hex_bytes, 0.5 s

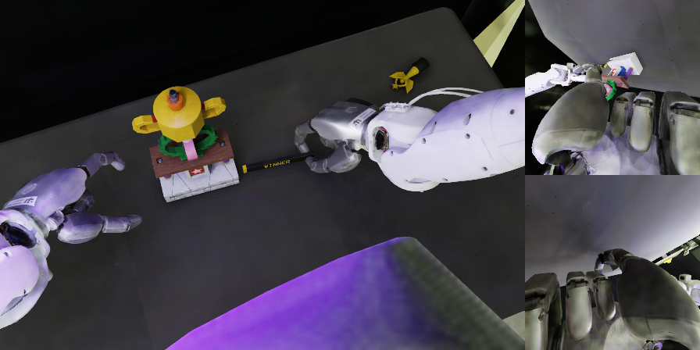R 75 757 343, -48 86 -15, 28 -2 -96, 4, tips -25 -90 193, -21 -98 190, -14 -76 99, 6 -79 90, 22 -88 79. L -208 657 232, 51 84 17, -38 5 92, 79, tips -56 53 198, -54 145 199, -18 73 100, 1 74 93, 22 80 85. Camera 789, 0 93 38, 100 0 0

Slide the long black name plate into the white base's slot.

84B7E0871800800800FFF8008008008008008008008008008008008008008008008318B591180179C855263800800800800800800800800800800800800800800800
